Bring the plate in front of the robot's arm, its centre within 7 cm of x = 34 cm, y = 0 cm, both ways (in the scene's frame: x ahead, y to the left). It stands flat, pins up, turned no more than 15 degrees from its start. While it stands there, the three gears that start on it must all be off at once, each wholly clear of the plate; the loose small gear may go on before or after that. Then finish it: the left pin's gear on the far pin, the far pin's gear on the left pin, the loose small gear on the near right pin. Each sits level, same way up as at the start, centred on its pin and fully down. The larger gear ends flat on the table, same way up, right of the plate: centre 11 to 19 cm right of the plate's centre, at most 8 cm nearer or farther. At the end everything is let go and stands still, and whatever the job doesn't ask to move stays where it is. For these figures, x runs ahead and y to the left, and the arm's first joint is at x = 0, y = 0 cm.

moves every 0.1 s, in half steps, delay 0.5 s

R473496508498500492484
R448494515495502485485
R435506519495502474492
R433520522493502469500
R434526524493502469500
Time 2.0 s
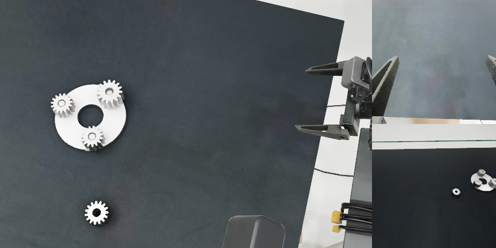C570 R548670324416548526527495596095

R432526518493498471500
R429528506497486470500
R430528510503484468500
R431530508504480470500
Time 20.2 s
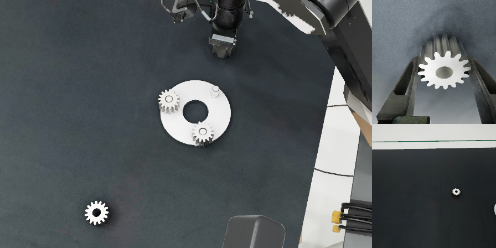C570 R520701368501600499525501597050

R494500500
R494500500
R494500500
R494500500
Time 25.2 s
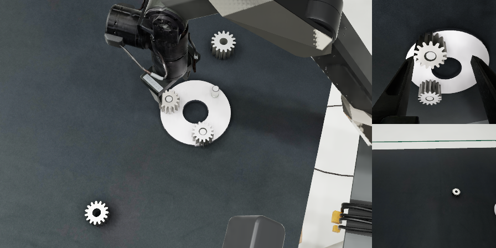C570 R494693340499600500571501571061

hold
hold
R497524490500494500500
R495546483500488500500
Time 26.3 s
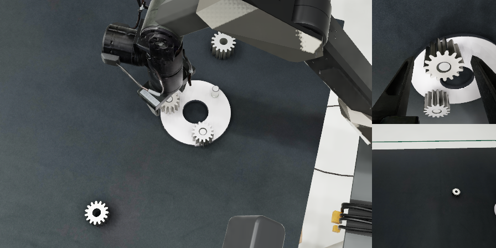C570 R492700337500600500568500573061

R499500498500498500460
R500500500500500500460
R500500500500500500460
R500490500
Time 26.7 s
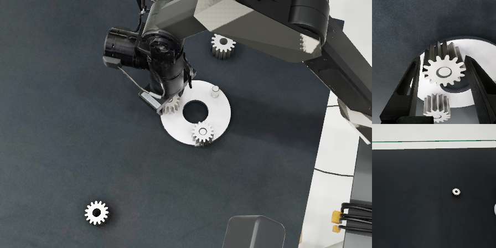C570 R493701336500600500568500573041

R500478500
R498458501
R498440499
R498446499
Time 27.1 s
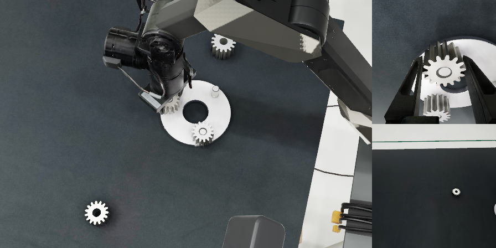C570 R493701336500600500568500573041

R498462499
R506480471499512504490
R513488444501524504490
R520488427501526502490
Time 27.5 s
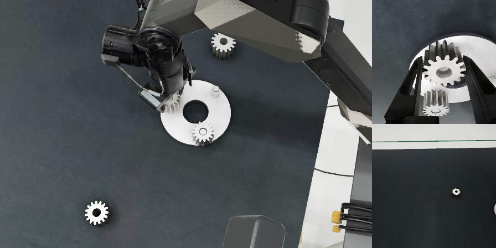C570 R493697337502600500568499573041

R520488427499526502490
R517488430499526504490
R520488432501526504490
R519490430499526504490
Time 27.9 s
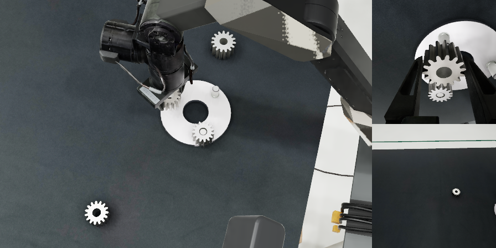C570 R494694333501600500573499568041

R519490430499526502490
R510492457499514502490
R507506467499512502490
R508516471501520504490
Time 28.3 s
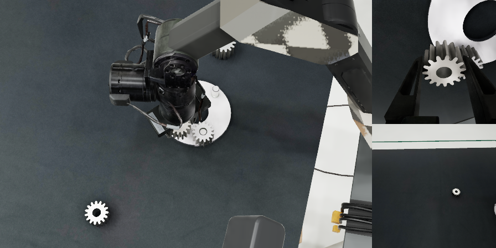C570 R499693317501600500587499549041

R511518467501516502490
R507522481500508500490
R500522494
R500522500
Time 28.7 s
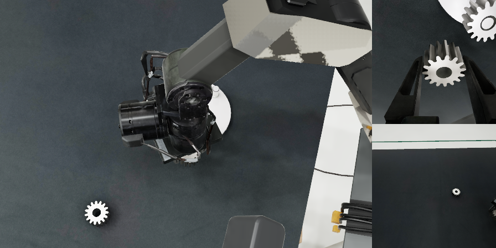C570 R501693307501600499593499537041

R499518502
R499514502
R498514501500502500490
R498514501
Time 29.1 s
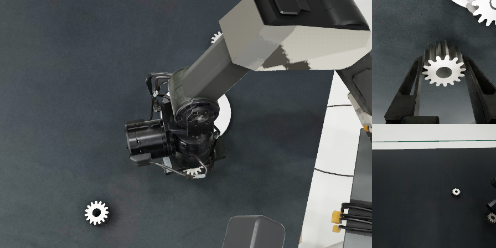C570 R503697303500600500596500528041

R500514500
R501508502
hold
hold
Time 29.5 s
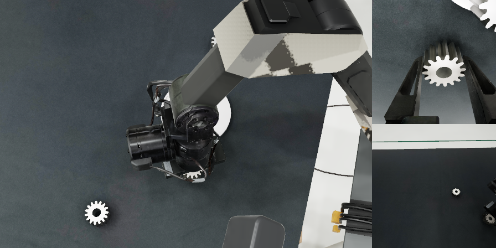C570 R503701303500600500596500528041

R496498501
R496496501
R498498501
R496498501
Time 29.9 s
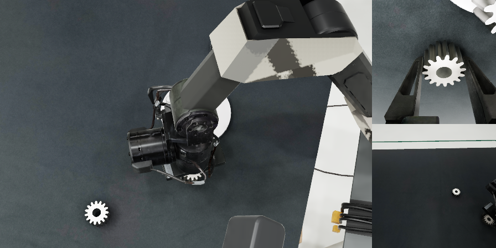C570 R503703302501600500596499528041

hold
hold
hold
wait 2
R500498500500502500520
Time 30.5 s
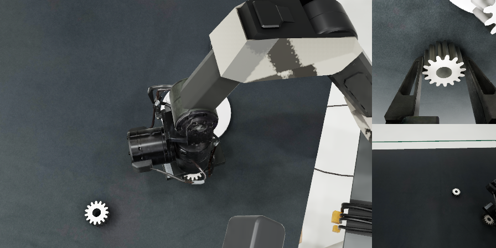C570 R503704303500600500596500527041

R500498500500502500520
R502500499500500500516
hold
R504502499
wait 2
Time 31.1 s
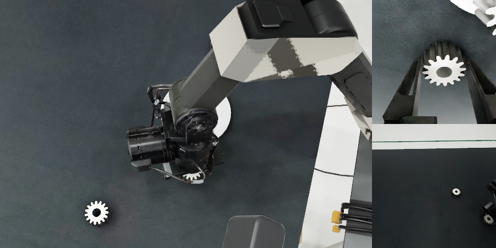C570 R502703303499600500596501527058

R500490500
R502478499
R498454501
R496434499
R498452513499514504500
R502478527499528504500
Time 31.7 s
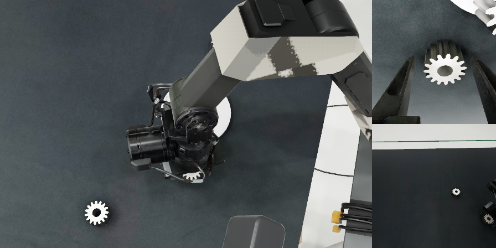C570 R503703303500600500596500527059

R510496535501532502500
R512498534500532500500
R512498532500532500500
R510498535501532502500
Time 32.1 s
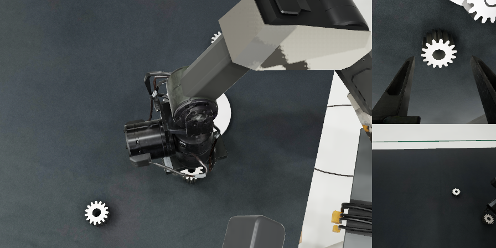C570 R503695303501600500597499525059

R511498530501530502500
R510496526500526500500
R506496521498520501500
R504498513498510501500
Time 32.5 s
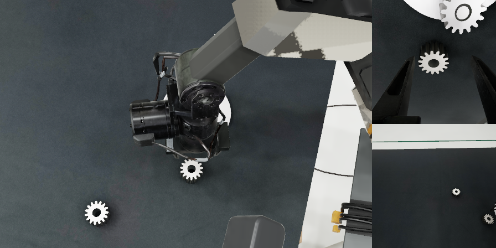C570 R505694309500600500600500503059

R505498511500510500500
R503498512500512500500
R504498513501514502500
R505500515501514502500
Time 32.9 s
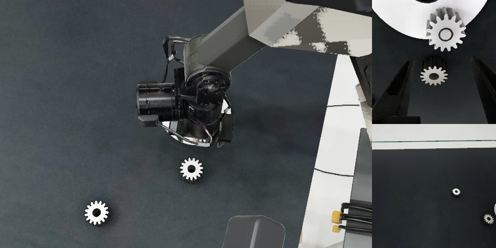C570 R507694314500600500599500484059

R506498513500512500500
R502498508500508500500
hold
hold
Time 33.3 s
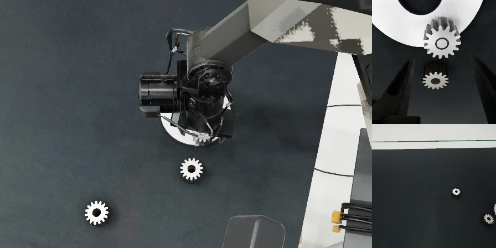C570 R508694317500600500597500475059

hold
R499522502498512501500
R499544504498524501500
R504544505499516498500
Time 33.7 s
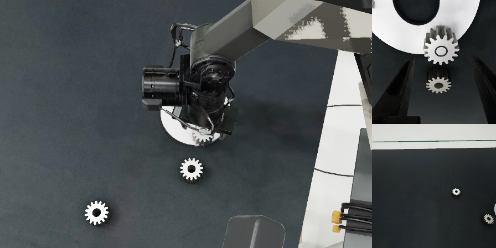C570 R508694319500600500595500470059

R507534502
R502520501
R502514499
R502508499499498498460
R502504499499498498460
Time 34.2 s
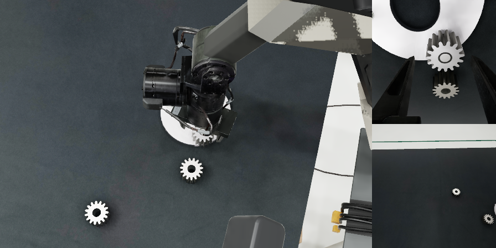C570 R508699320499600499591501460059

R502504499499500498460
R500504500502500499460
R502504499502500499460
R500502500500498500460
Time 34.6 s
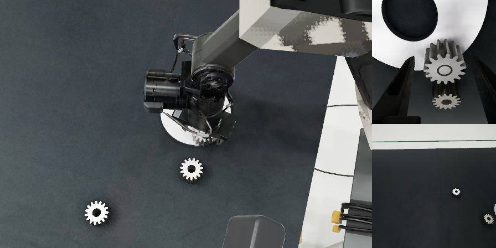C570 R508701320499600499591501459052

R500492500
R500480500
R500460500
R498442501
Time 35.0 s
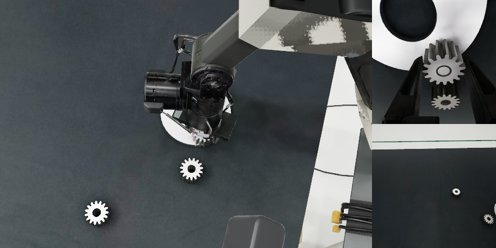C570 R508701320499600499591500459041

R494448502
R492464500
R485478477508500500490
R476482455517496495490
R465488437519490494490
R465496437521490492490
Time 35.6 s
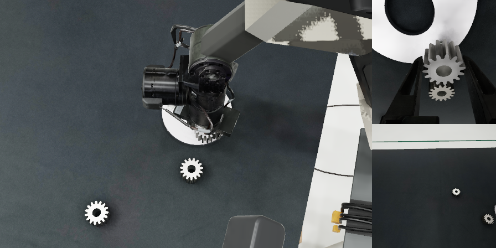C570 R509696320502600499592498460041

R453498453522490489490
R443498471524490489490
R436502496524492491490
R439506512524492489490
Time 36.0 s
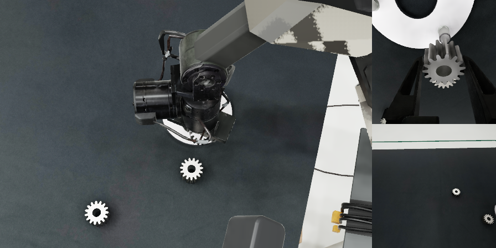C570 R506691316503600508592501460041

R452508535526492490490
R462508549524492491490
R487506554522494491490
R498502549521496494490
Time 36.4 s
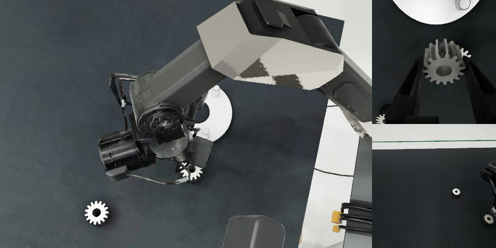C570 R497689309509596525594501465041

R507498540517496495490
R505496524510498497490
R506496521
R504494522
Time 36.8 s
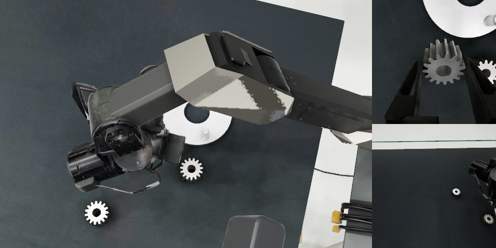C570 R488691317513589544596500471041

R505492524
R504490520
R503490518
R503492518502500501490
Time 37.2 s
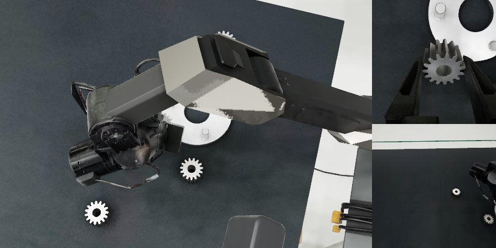C570 R489692322515585550596499473041

R503492518
R502492514
R501488510
R499488504
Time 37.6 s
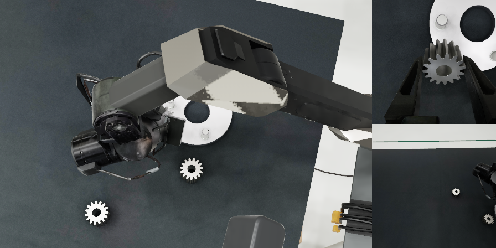C570 R490693326515585551596499473041

R499488504
R499488504
R499488504
R499492502
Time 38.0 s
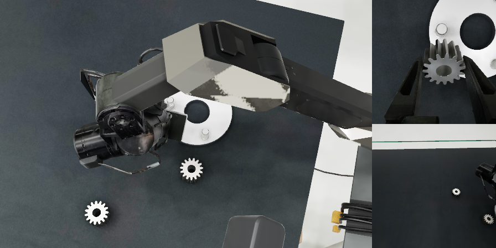C570 R491694328516584552596499473041

R501496502
hold
hold
hold
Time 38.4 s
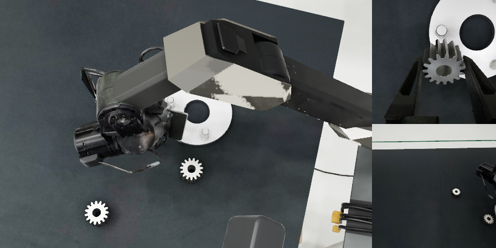C570 R491693328516584552596499473041

hold
hold
R505504511
R511510524
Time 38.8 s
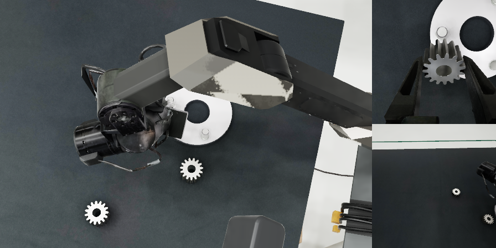C570 R491692329515584552596500473041

R512510528
R511506522
R506506515
R506506513
R505506511
R505506511
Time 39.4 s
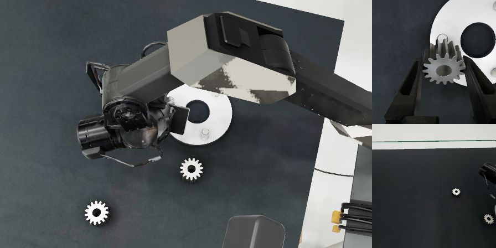C570 R492694333515584553596499473041

R505506511485500506490
R505506511471502508490
R507502510465504510490
R505504511465502510490
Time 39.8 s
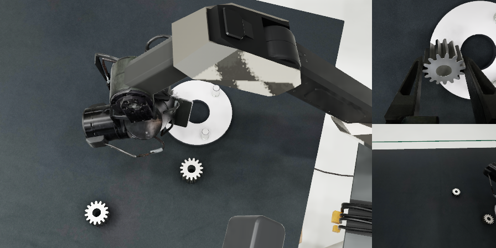C570 R493695335514584552596500473041

R505506509465504510490
R506506507465504510490
R505512503465502510490
R504516501463502509490
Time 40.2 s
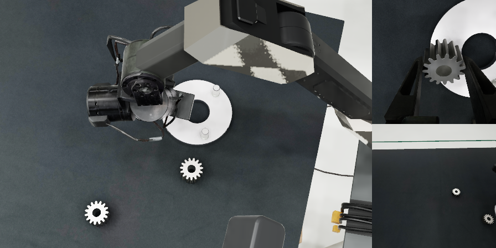C570 R493696336510591539597501474041

R502516501476502505490
R502516501492502502490
R502520499
R503520497496500499490
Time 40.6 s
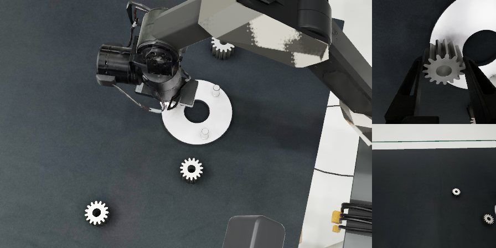C570 R493697336502599511596502474041

R501514498
R501508498
R501506498
R501504498
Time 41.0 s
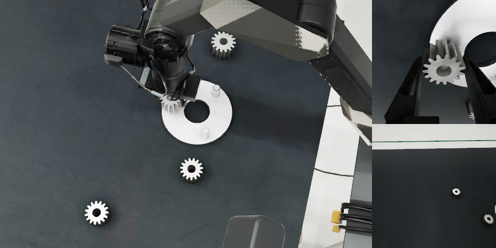C570 R493699337499600501596502473041

R501504498
R501504498
R501504498
hold
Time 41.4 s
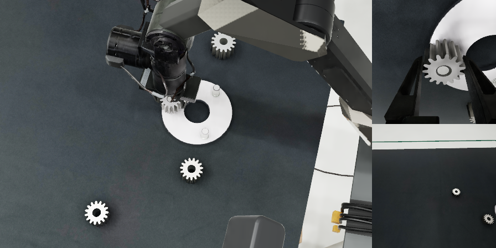C570 R493701337498600500596502473041

R499502498499500498520
R499502498499500498520
R501502498499500498517
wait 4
R500490500
R501478502
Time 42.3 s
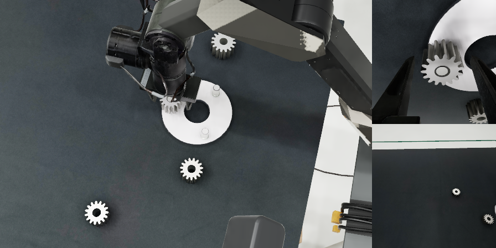C570 R493701337499600500596501473060

R498460501
R496446501
R501460477501502504500
R509480452501504504500
R519494436
R519496438501502502500
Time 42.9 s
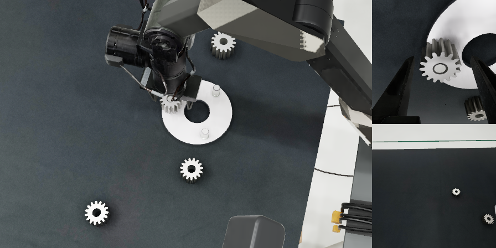C570 R494699336501600500596499473060

R519494438
R519494436501502502500
R512494461
R509496466500500500500
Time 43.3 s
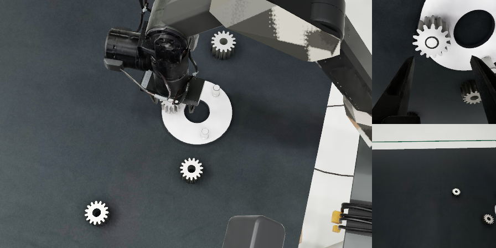C570 R495694331500600500596499471060

R509498466501504502500
R511500459
R508498479
R506500484
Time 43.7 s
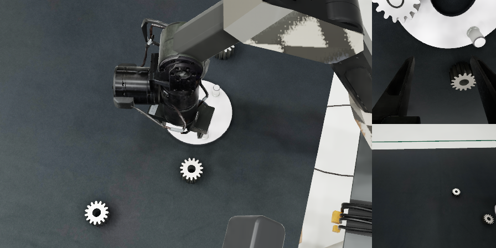C570 R499694317500600499595500469060

R506500484501502502500
R507502481
R504500484
R504500486502502499500
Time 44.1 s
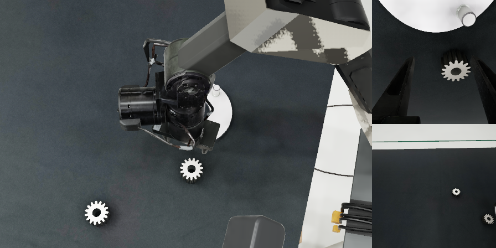C570 R501694312500600499594500467060

R504502486
R504504486
R505504490
R503502495
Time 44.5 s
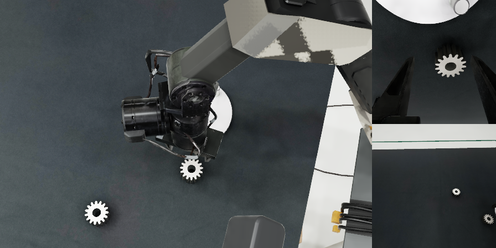C570 R502695308500600499594500466060

hold
hold
hold
R501524489
